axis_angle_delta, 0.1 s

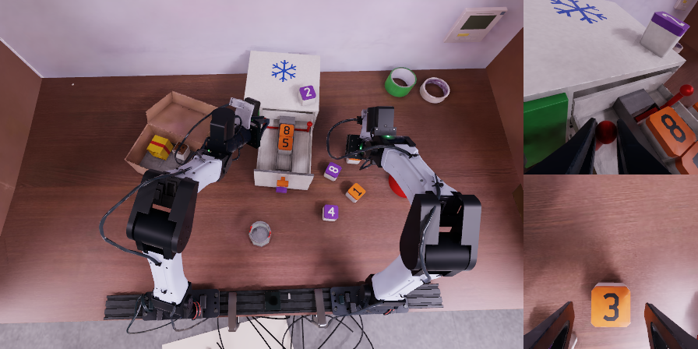R 425 -267 75, 45 -5 -89, -12 -99 0, 59. L 496 17 121, 65 -67 -36, -59 -74 31, 17. Camera 29 34 894, 36 -1 -93, -2 -100 0

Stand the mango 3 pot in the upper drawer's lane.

right position: -0.4 -0.1 -2.5; rotation: -0.11 0.99 -0.13 3.0; gripper: 6.0
left gripper: 0.0
